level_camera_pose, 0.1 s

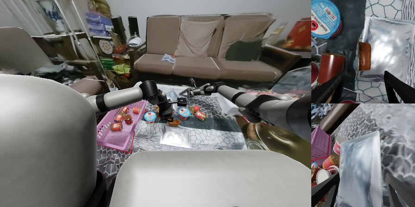R 204 445 558, -90 38 23, 43 61 67, 67. L 80 410 307, 43 90 -3, -7 0 -100, 59. Base. Camera 516, -1 70 71, 100 2 0
R551611389410538523543561567067 L520602327543590497493500400059 B500500500

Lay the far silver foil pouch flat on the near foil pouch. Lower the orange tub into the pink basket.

R551612390411538524543561567068 L520604327542591498494500400060
